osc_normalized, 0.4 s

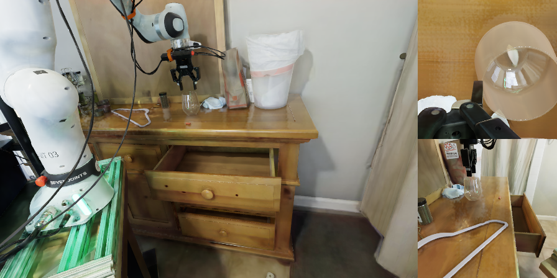R 443 397 131, 1 0 -100, -83 55 -1, 66. Camera 230 -579 348, 25 86 -45, 94 -33 -11

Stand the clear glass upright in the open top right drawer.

[-0.003, 0.000, 0.003, -0.009, 0.001, -0.001, -1.00]
